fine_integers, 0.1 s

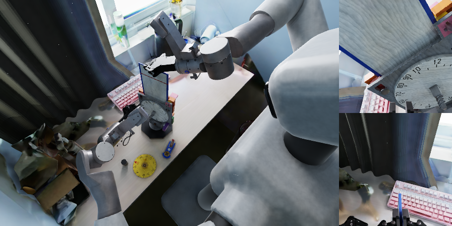R 463 2 375, 83 27 -49, 30 -95 -3, 4. L 458 70 194, 35 -87 -35, -82 -10 -57, 13. Camera 91 256 798, 37 -36 -85, -69 -72 0
46271,220,37497,-25468,-3714,-14754,391,45781,7010,19439,14334,-18731,15779,1326

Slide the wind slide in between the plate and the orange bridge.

46197,280,36023,-25498,-3742,-14713,0,45773,7002,19441,14341,-18706,15777,1337
